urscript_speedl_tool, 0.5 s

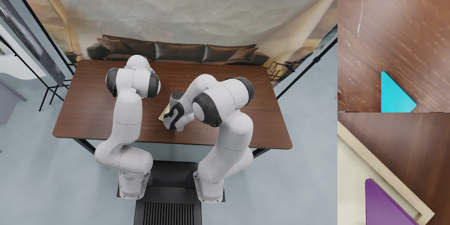R 73 1079 517, 2 100 -8, 24 -8 -97, 46. L -163 1086 811, -3 100 0, 81 3 59, 53. Camera 1125, 2 88 48, 100 -2 0

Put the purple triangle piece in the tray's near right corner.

speedl(in_tool([0.001, -0.002, 0.023, 0.00, 0.00, 0.00]), a=5) # right
rq_move(116) # right
speedl(in_tool([0.000, 0.000, 0.023, -0.01, 0.00, 0.00]), a=5) # left
rq_move(77) # left
